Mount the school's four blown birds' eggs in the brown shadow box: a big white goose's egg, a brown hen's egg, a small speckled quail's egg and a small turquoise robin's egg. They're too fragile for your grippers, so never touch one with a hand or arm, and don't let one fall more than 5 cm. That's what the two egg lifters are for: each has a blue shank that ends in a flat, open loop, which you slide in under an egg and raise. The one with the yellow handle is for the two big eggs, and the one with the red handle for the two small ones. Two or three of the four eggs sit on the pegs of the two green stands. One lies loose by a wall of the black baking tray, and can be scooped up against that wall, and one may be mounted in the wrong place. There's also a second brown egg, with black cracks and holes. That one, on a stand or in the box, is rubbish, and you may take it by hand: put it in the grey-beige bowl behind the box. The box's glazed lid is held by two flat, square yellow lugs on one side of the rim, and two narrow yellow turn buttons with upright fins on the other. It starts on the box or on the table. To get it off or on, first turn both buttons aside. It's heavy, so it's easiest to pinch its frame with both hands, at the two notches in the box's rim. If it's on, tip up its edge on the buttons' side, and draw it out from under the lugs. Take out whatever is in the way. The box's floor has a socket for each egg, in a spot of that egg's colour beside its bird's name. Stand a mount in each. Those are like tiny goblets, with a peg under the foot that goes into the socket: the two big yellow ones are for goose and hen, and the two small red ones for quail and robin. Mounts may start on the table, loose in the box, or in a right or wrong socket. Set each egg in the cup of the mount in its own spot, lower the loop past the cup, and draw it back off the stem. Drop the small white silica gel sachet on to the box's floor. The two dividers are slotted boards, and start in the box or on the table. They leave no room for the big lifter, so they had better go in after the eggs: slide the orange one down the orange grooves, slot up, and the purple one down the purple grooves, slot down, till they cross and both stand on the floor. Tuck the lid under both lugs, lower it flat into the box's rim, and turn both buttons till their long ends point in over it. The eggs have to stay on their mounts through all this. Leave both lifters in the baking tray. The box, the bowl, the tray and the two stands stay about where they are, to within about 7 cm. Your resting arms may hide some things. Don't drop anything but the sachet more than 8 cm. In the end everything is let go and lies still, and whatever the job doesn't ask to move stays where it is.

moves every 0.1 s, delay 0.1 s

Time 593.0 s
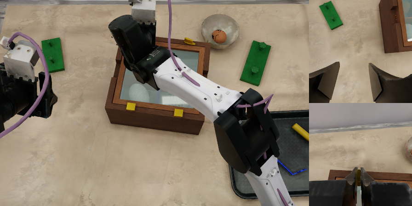C567 R492678384507538592600501492005 L433665329519565573597500474060

R500500500504507498517
R500500500504506498517
R501502501503504498513
R506510502501503498500
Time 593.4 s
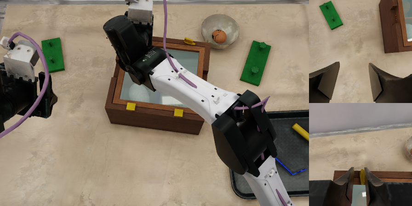C567 R490675383510535593599502489021 L433665329519565573597500474060

R509513504499503497500
R509513503498502497500
R507511501498501497500
R505511499497500498500
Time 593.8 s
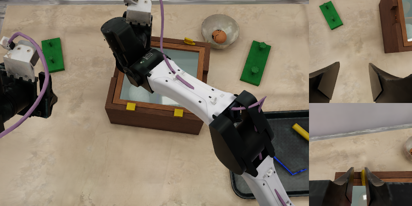C567 R490675384512532594599503486021 L433665329519565573597500474060

R505511500497499498500
R504511499497499498500
R504511499497499498500
R504511499497499498500
R504510499497499498500
R504510499497499498500
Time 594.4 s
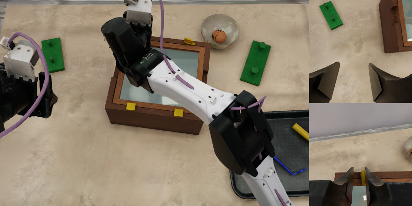C567 R490675384512532594599503486021 L433665329519565573597500474060

R503510499497499498500
R504502499497499498500
R499488498
R496471497500497500500
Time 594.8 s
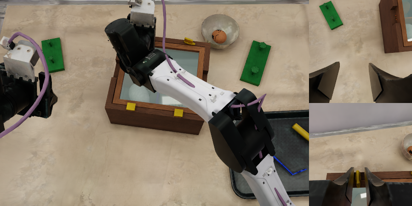C567 R493680385514535593599500485021 L433665329519565573597500474060

R498458499501497501500
R502456498502489501500
R505455497503482502500
R510454496505476503500
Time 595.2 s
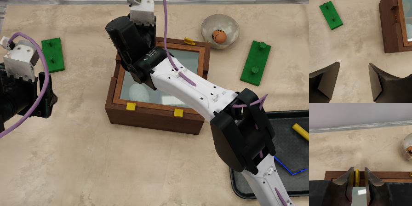C567 R493680384510538592599498490022 L433665329519565573597500474060

R513452496506474502500
R517451497507474500500
R521450499508475499500
R524451501509476499500
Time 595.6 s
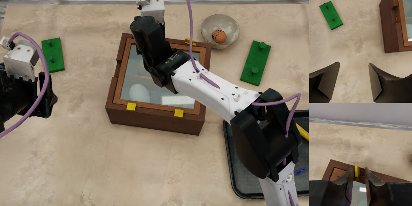C567 R494679382483541590598502517022 L433665329519565573597500474060

R524452502509476500500
R524453504510476500500
R522453504511475501500
R510454499512471504500
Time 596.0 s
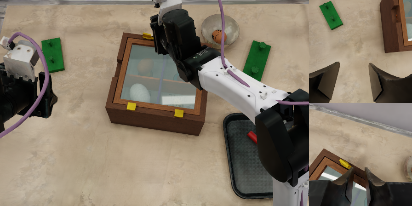C567 R505678382467544583593501537022 L433665329519565573597500474060

R496454492512467505500
R488454489512465506500
R489453489512465506500
R492455489512465506500
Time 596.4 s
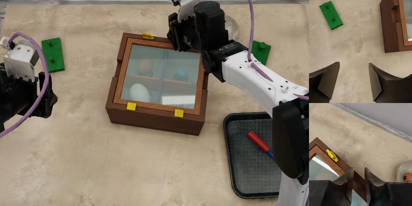C567 R512679383449545573582502557022 L433665329519565573597500474060

R497458489512465505500
R497461488511465505500
R495463488511465505500
R493466490510465505500
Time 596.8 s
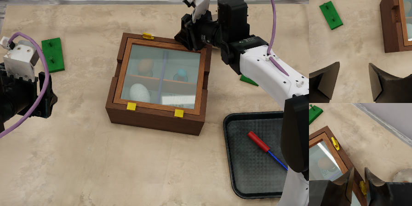C567 R517677381430542558565504576022 L433665329519565573597500474060

R493474490509465504500
R491480490507472503500
R492484488506474503500
R492482488506476503500
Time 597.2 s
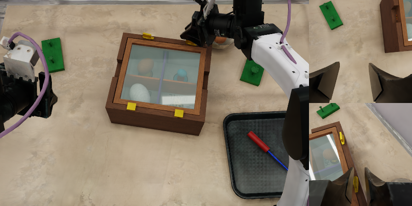C567 R520676381418539541546503589022 L433665329519565573597500474060

R494481490506477503500
R494482491506481503500
R496482490505482503500
R496482490505482504500
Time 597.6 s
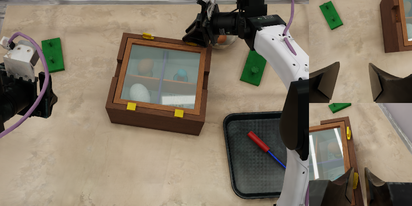C567 R521677379412539527531503595022 L433665329519565573597500474060

R496481492506481504500
R495480493506485504500
R495481493505489503500
R495481494505493503500
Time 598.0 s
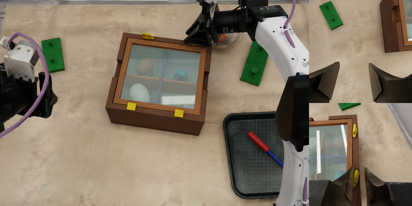C567 R521678378409539517519503598022 L433665329519565573597500474060

R493479496505494504500
R490477497505495505500
R490476498505495505500
R491478498505496504500
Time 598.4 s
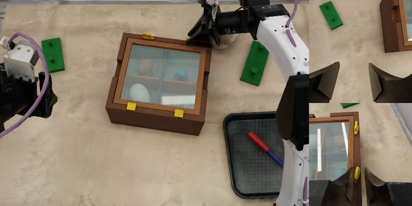C567 R522678377409539515518503598022 L433665329519565573597500474060

R494481499504497503500
R496488498502498502500
R497492498
R497495498
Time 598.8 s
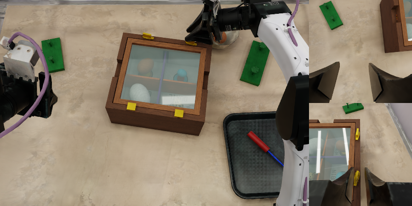C567 R521674378407535514515500599022 L433665329519565573597500474060

R498497499
R498497499
R499497499
R499497500
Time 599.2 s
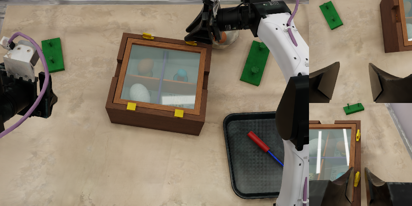C567 R521674377407535513514500599022 L433665329519565573597500474060

R500498500
R501498500
R501498500
R501498500
R501498500
R501498500
R501498500
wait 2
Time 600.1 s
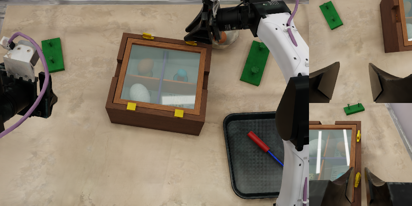C567 R520673377407535513514500599022 L433665329519565573597500474060

hold
R501502501
R501502501
R500506500500504499500
R498509499500507500500
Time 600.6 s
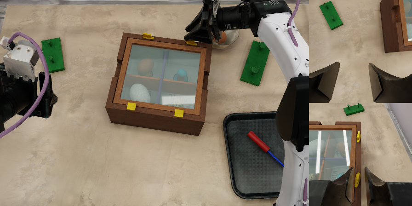C567 R520673377407535513514500599022 L433665329519565573597500474060

R499512499500511500500
R498510503501512500500
R499509507502513500500
R500510509502514500500
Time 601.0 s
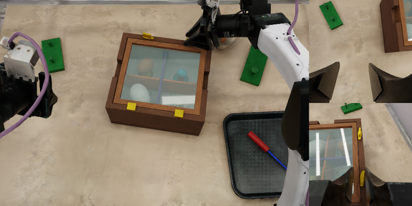C567 R520675375409536520522501598022 L433665329519565573597500474060

R501512508502514500500
R501512508501511500500
R501511508500508500500
R501508507500505500500
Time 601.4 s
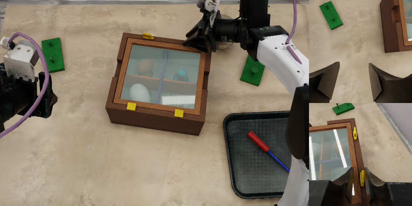C567 R520676375411535530532499595022 L433665329519565573597500474060

R501507505500503500500
R501508503
R500509502
R500509501
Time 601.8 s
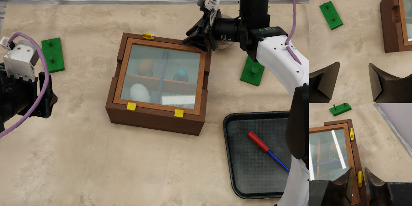C567 R520676377412534532534499594022 L433665329519565573597500474060

R500508501
R500506500
R499505500
R499505500
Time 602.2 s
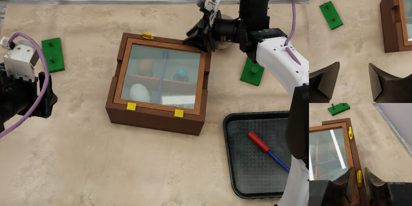C567 R521677377412534533535499594022 L433665329519565573597500474060

R499505500
R500504500
R500504500
R500504500
R500504500
R500504500
R500504500
R500504500
R500502500
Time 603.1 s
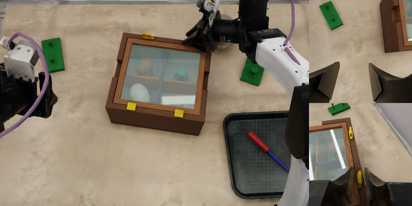C567 R520678377412535533535499594022 L433665329519565573597500474060

hold
hold
hold
R500499500500500500484
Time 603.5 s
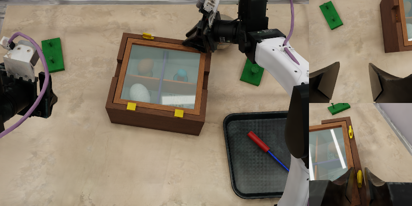C567 R520678377412535533535499594022 L433665329519565573597500474060

R501499500500500500484
R500499500500500500489
hold
hold
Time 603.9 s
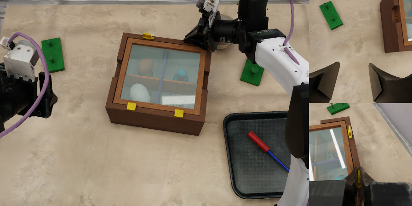C567 R521678377412535533535499594005 L433665329519565573597500474060

hold
R500499499500500500507
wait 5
R500500496
R499501494499501500500
R499501495499503500500
R499502495498504500500
R499502495498506500500
R499502495498507499500
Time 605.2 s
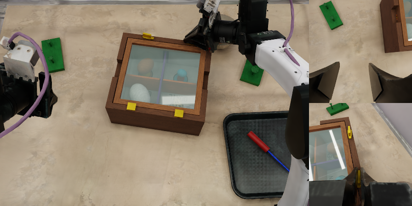C567 R521678377413534535537499593005 L433665329519565573597500474060

R499502494498508499500
R499502494498508499500
R499502494498509499500
R498502493497509500500
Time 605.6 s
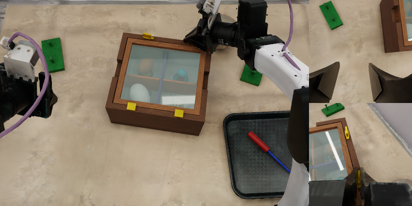C567 R521678378415534541543498590005 L433665329519565573597500474060

R498503493497510500500
R498502493497511500500
R497502493497512500500
R497503493497513500500
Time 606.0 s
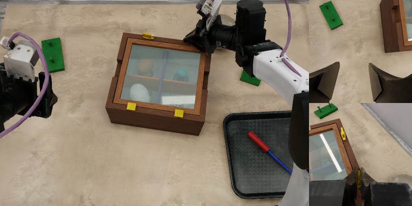C567 R521678378420534549552498586005 L433665329519565573597500474060

R497502493497513500500
R496502492497514500500
R495502492497515501500
R495502493497515501500
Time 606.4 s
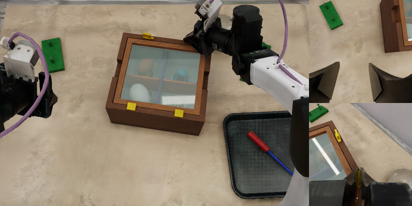C567 R521678378427534560563497578005 L433665329519565573597500474060

R495501493497516501500
R494501493497516501500
R494501493497517502500
R494500494498518502500
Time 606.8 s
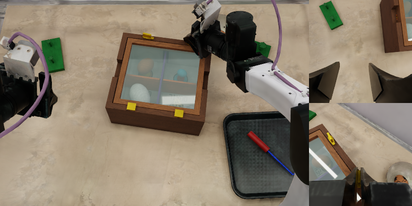C567 R521678379438534571575497566005 L433665329519565573597500474060

R493500494498518502500
R493500495498518502500
R493499495499518503500
R493499495499518503500
